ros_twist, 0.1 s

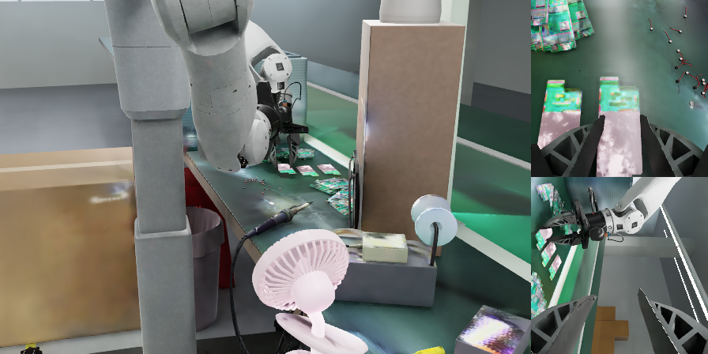R 224 -52 217, 50 87 -1, 1 1 100, 47. L 302 197 19, 0 -47 -88, -100 -1 0, 38. Camera -35 -1157 450, 20 93 -31, 98 -21 0

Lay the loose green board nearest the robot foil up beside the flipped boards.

right_twist: {linear: {x: -0.002, y: -0.011, z: 0.002}, angular: {x: 0.00, y: 0.00, z: 0.00}}
right_gripper: {position: 0.047}
left_twist: {linear: {x: 0.009, y: 0.007, z: -0.012}, angular: {x: 0.00, y: 0.00, z: 0.00}}
left_gripper: {position: 0.027}
